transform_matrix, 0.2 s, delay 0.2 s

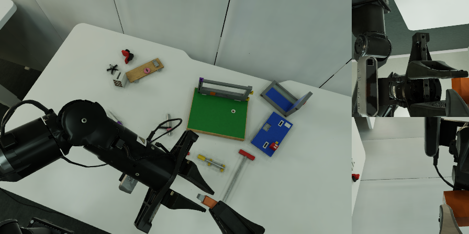R 190 -67 326, 49 87 3, -1 -2 100, 27. L 202 -31 336, -13 -84 -52, 98 -18 5, 24. Camera 164 -1 733, 38 13 -92, 31 -95 0
right matrix: -0.869 -0.014 0.494 0.190 0.494 -0.023 0.869 -0.067 -0.001 1.000 0.027 0.326; gripper: 0.027
left matrix: 0.137 0.982 -0.133 0.202 0.503 -0.185 -0.844 -0.031 -0.853 0.049 -0.519 0.336; gripper: 0.024

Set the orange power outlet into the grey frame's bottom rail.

right matrix: -0.857 0.031 0.515 0.203 0.514 -0.045 0.857 -0.064 0.050 0.999 0.023 0.329; gripper: 0.000
left matrix: 0.185 0.977 -0.103 0.204 0.511 -0.185 -0.840 0.002 -0.840 0.103 -0.533 0.350
